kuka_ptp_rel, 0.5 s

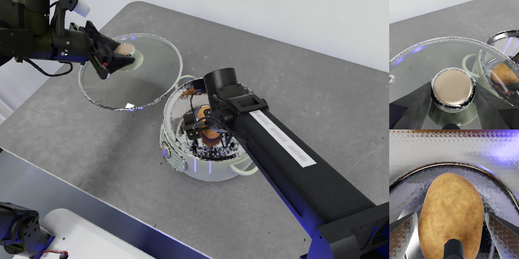R joints 43 128 105 -35 2 -1, 418 69 70, 39 33 -86, 66 -75 1, 75. L joints 12 77 66 -28 33 25, 392 271 244, 71 -43 -55, -52 -86 1, 45. Camera 86 -41 606, 47 22 -85, 43 -90 0

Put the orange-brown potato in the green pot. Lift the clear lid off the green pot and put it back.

R: PTP_REL {A1 0.17, A2 -6.22, A3 9.11, A4 -14.95, A5 0.01, A6 0.68}
R: GRIP(76.2)
L: GRIP(0.0)
